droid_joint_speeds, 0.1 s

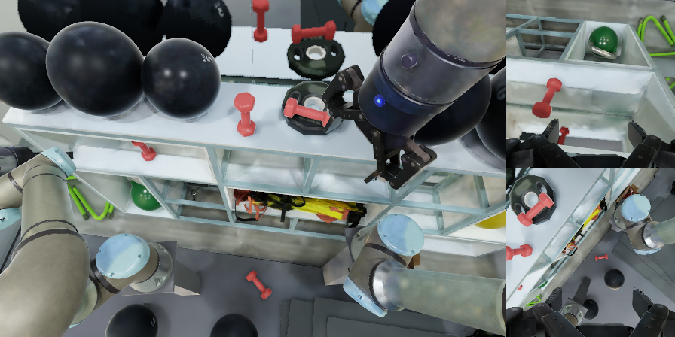R joints 140 -113 59 -44 -90 -66, 28 -124 1268, 8 10 -99, -88 -46 -11, 87. L joints 126 -109 136 -141 -119 38, 319 603 861, 57 -17 -80, 16 98 -9, 88. Camera -172 19 1629, 46 -1 -89, -7 -100 -2

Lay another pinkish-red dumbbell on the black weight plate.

[0.00, 0.00, 0.00, 0.00, 0.00, 0.00, 0.00, 0.18, 0.02, 0.34, -0.31, -0.17, 0.22, 0.00]
